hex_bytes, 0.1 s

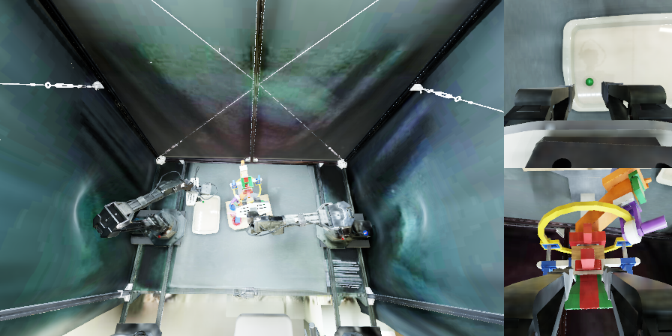R 12 977 318, -13 71 69, -98 -1 -18, 27. L -263 1147 377, 28 96 0, -3 1 -100, 28. Camera 1240, 2 90 44, 100 -2 0

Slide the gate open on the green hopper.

80080080080080080094C7DD80181B80980480085B
